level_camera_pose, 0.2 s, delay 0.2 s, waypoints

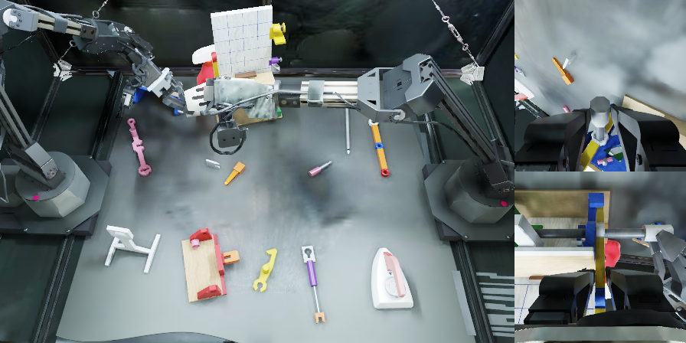R -97 670 652, -13 72 68, -98 1 -20, 10. L -172 721 642, 59 72 -35, -17 54 82, 20. Camera 810, -1 84 54, 100 1 0
R476667413487572568402501480010 L457680411559572465483554582020

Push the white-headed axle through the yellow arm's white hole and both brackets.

R476667413487572568402501480000 L459680411560572465484554582000
